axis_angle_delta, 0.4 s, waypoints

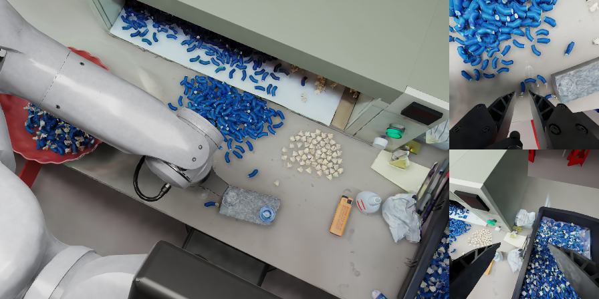R 352 -303 243, 54 14 -83, 26 -97 0, 82. L 189 129 39, 0 1 -100, -18 -98 -1, 21. Camera 99 21 914, 19 9 -98, 43 -90 0

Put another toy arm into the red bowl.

left position: 0.3 -0.3 -2.4; rotation: -0.73 -0.66 0.19 0.2; gripper: 2.2
